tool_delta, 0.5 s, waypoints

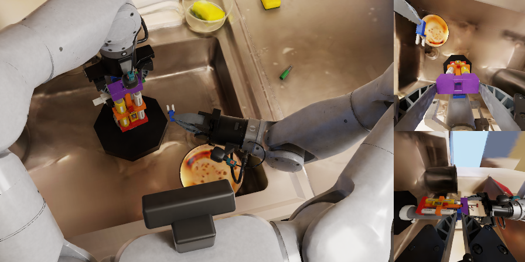R -44 801 420, -97 -3 26, 2 -100 -2, 7. L -162 770 494, -5 100 4, -89 -2 -45, 73. Camera 1115, 0 90 44, 100 0 0

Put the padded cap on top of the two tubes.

R500500500500500500493 L501500508500500500459
